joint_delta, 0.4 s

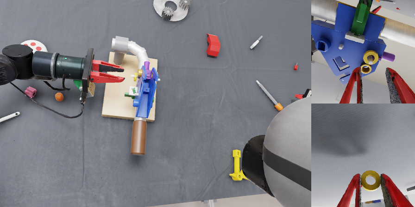R joints 5 97 -67 -57 -41 -99, 391 -535 49, 52 -8 -85, 32 94 11, 21. L joints -10 139 -103 -87 61 -76, 416 137 160, -13 -99 3, 95 -13 -29, 27. Camera 153 198 700, 31 -25 -92, -10 -97 24

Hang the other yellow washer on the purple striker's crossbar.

R575702551552397298479 L500500500500500500499
